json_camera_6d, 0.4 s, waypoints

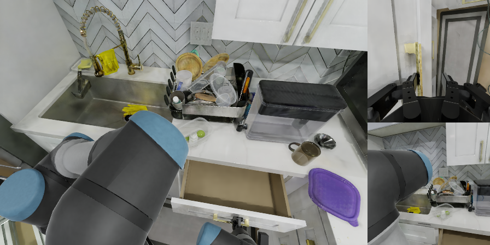R 207 441 707, 7 23 97, -15 96 -22, 44. Camera 678, 0 -63 -77
{"arm": {"position": [0.207, 0.441, 0.707], "rotation": [0.986, 0.134, -0.102, -0.154, 0.963, -0.222], "gripper": 0.044}}

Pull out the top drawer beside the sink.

{"arm": {"position": [0.203, 0.450, 0.689], "rotation": [0.984, 0.133, -0.115, -0.158, 0.956, -0.249], "gripper": 0.044}}
